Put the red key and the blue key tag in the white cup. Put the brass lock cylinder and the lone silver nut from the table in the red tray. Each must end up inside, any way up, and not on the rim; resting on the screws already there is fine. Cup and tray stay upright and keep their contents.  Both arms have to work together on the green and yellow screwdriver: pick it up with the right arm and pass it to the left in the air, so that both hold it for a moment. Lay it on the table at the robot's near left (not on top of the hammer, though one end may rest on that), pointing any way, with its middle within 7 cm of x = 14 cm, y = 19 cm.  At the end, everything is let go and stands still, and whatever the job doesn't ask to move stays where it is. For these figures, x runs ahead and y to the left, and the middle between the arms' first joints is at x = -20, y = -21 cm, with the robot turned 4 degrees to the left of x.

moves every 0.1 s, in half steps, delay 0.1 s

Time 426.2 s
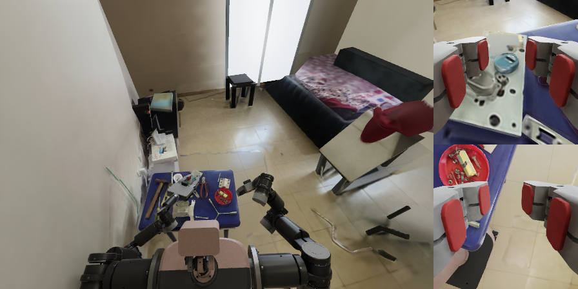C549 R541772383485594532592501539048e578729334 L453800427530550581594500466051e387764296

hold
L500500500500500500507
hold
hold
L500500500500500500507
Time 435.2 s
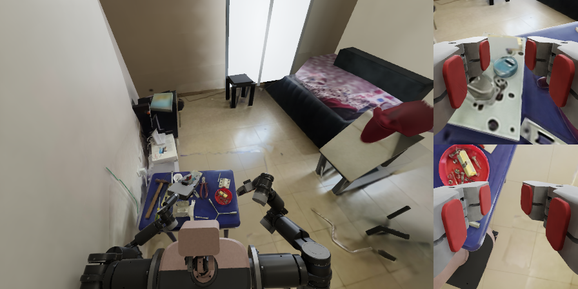C549 R541772383485594532592501539047e578729334 L453800428529550581594500466052e388763297

L504498486492490500464
L506496473484482503464
R500500500500500500505 L514498477488486502500
L509510489494492500500
L505514494498496499505e523506487
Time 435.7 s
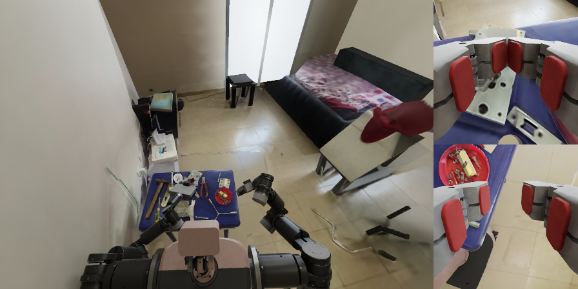C549 R541772383485594532592501539042e578729334 L454800423521557579597499475016e396763299

L502512499e516508485
L502508499
L499504498
hold
hold
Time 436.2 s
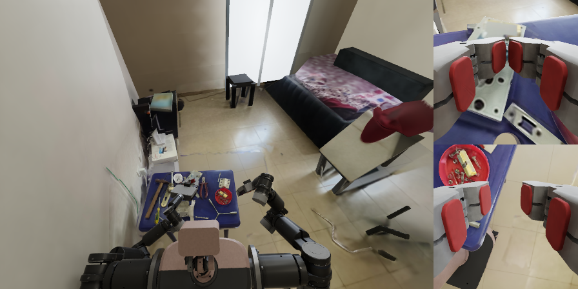C549 R541772383485594532592501539047e578729334 L454802423520558579597499476015e398763297

hold
hold
R500500500500500500506
hold
hold
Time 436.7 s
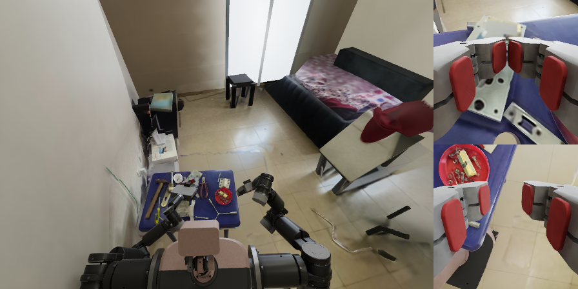C549 R541772383485594532592501539045e578729334 L454802423520558579597499476015e398763297

hold
hold
hold
hold
hold
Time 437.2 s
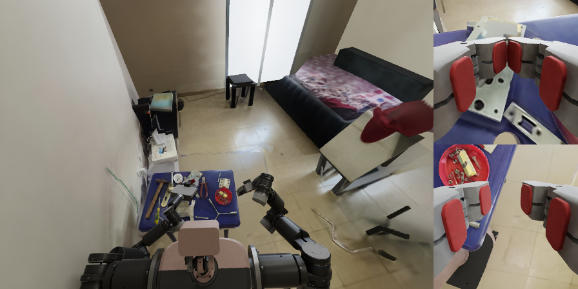C549 R541772383485594532592501539049e578729334 L454802423520558579597499476016e398763297

hold
hold
R500500500500500500505
hold
hold
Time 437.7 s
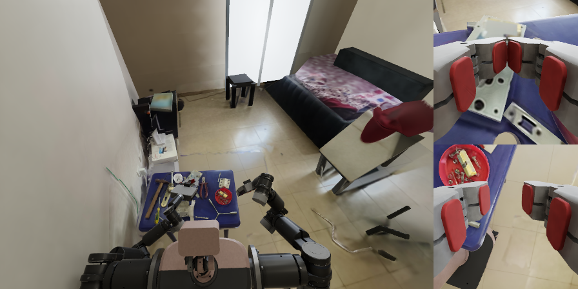C549 R541772383485594532592501539045e578729334 L454802423520558579597499476013e398763297

hold
hold
hold
hold
hold
